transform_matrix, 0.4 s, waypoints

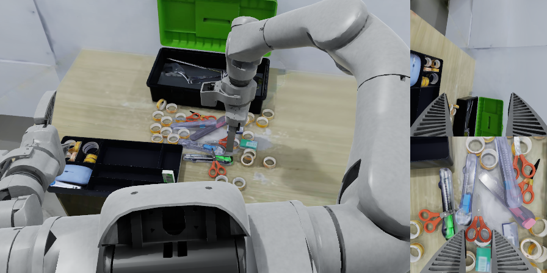R 562 -146 27, 1 4 -100, 97 -25 0, 49. L 440 266 277, 93 3 -36, 36 2 93, 119. Camera -169 -13 903, 65 -5 -76, -8 -100 0
right matrix: 0.249 0.968 0.011 0.562 0.968 -0.249 0.035 -0.146 0.037 0.002 -0.999 0.027; gripper: 0.049
left matrix: -0.036 0.355 0.934 0.440 0.999 0.021 0.031 0.266 -0.009 0.935 -0.356 0.277; gripper: 0.119

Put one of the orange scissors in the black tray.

right matrix: 0.251 0.968 0.012 0.559 0.967 -0.252 0.038 -0.139 0.040 0.002 -0.999 0.074; gripper: 0.046
